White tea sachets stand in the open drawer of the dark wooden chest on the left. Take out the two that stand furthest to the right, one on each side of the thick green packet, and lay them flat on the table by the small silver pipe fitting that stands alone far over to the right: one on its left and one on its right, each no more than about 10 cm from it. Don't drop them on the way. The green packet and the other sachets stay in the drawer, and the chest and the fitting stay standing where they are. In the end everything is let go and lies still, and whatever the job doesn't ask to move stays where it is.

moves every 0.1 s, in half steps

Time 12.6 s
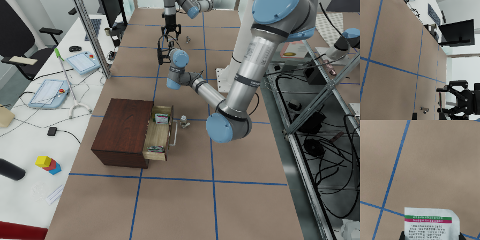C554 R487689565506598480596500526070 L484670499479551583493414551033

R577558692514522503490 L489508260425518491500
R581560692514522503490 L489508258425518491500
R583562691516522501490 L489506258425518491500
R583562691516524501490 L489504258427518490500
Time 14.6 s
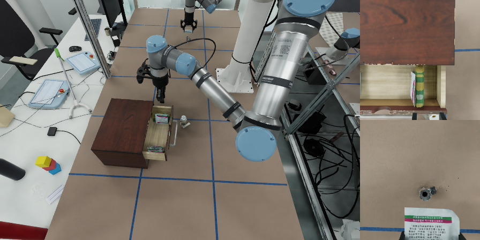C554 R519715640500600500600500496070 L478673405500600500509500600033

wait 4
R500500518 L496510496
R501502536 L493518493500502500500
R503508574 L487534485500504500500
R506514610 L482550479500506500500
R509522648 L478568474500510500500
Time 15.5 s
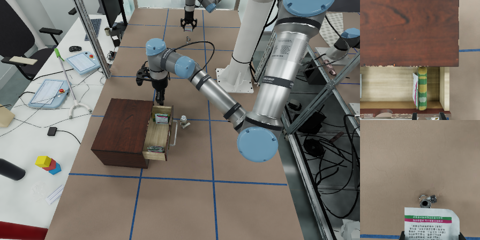C554 R519715647500600500600500496070 L477676403500600500510500600033

R511528676 L475580470500510500500
R510566664 L480586476500510498500
R511602644 L484588479500506498500
R509626602 L491582487
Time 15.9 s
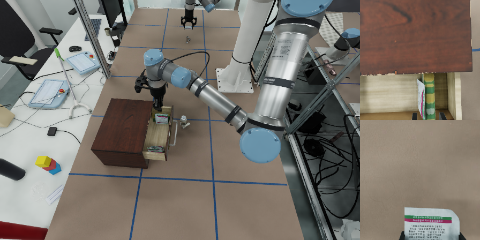C554 R520722666500600500600500496070 L474685400500600500514500599033

R508638566 L495576492
R507628538 L498568496
R504614518 L500562500
R503594508 L500552500
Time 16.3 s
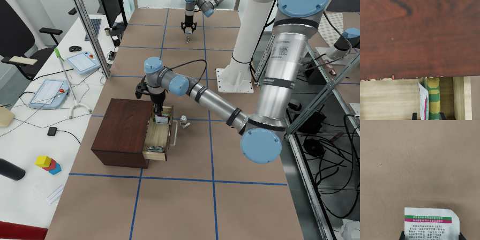C554 R520737672500600500600500496070 L474693400500600500514500599033

R502578504 L500542500
R502554502 L500530500
R502534500 L500520500
R500520500500500500518 L500512502500500500468
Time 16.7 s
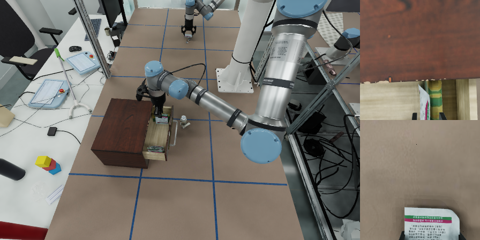C554 R520744672500600500600500496070 L473697399500600500514500599033

R500512500500500500518 L500508502500500500468
R500506500500500500518 L500506502500500500468
R500504500500500500518 L500504500
R500502500500500500514 L500502500500500500478
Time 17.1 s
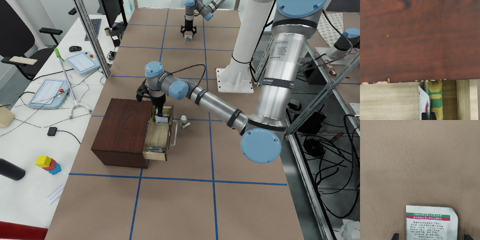C554 R520745672500600500600500496088 L473698400500600500514500599005

L500502500500500500492
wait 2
R500480500 L500482500
R500460500 L502466500
R500418500 L502430500
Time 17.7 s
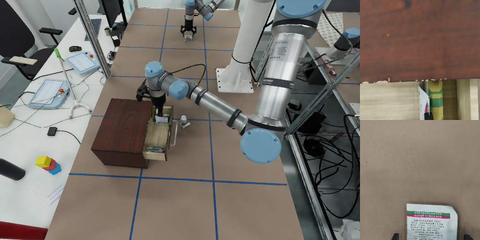C554 R520744671500600500600500496088 L474697399500600500514500599001

R502384504 L500398500
R497348490 L499362508
R494320478 L499338514
R482320437498498498500 L503354560516496503499
